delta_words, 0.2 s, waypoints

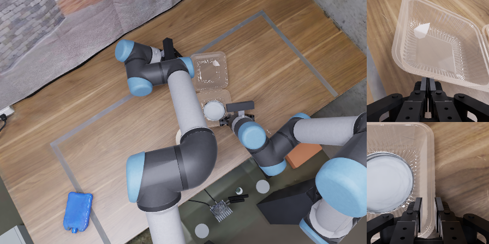R 188 1208 388, -6 87 50, 99 0 14, 14. L 15 1183 583, 76 65 10, 13 0 -99, 1. Camera 1252, 0 96 29, 100 0 0

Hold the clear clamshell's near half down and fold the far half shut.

R right 0 tipaway 0 close 13 L right 1 up 8 near 3 tipaway 0 close 1
